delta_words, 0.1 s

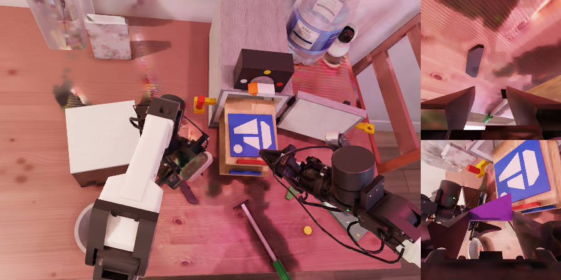R 212 616 231, -58 59 56, 67 74 -8, 56. L 75 782 235, 46 85 -26, 67 -14 73, 41. Camera 847, 14 91 39, 99 -15 0

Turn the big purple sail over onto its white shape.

R left 1 down 12 away 18 tipaway 3 tipright 11 close 10 L left 7 down 9 near 12 tipnear 2 cw 9 tipleft 5 close 1
